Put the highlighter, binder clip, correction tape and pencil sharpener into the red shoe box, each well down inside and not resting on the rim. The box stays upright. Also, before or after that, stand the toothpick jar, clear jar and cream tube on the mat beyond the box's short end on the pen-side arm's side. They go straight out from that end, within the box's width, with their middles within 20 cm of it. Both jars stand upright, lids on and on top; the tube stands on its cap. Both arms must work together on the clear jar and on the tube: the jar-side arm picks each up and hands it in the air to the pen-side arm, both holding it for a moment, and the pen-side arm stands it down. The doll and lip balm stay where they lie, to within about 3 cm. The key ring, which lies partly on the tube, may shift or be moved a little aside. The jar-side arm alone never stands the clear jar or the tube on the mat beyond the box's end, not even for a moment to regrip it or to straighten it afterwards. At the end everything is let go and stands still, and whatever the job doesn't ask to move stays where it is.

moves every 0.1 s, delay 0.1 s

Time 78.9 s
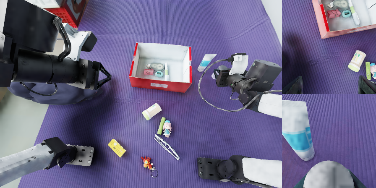C566 R587621333492556582599498511037 L466577303539581544590477462065

R498509504503497500490 L445497503523500514500
R498508504502497500490 L456499504513496509500
R497511502501497500490 L473500507506496506500
R497514499499497501490 L486506505502499505500
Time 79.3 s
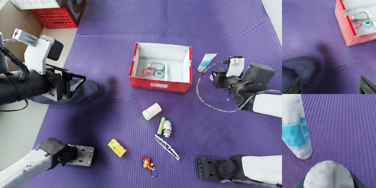C566 R587625334492556583599498510037 L449574302531571563592493462065

R497510499 L495507502501501505500
R497505500 L495507502501500504500
R497503500 L495507502501499504500
R497503500 L495507502501499504500
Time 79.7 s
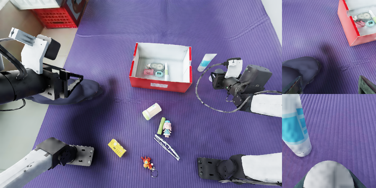C566 R587627333492556582599498510037 L448574302531571564592495461065

R497503500 L495506502501499504500
R497503500 L494506502501499504500
R497503500 L494506503501499504500
R497503500 L495506502501499504500
R497503500 L495506502501499504500
R497503499 L495506502501499504500
R497503499 L494506503501499504500
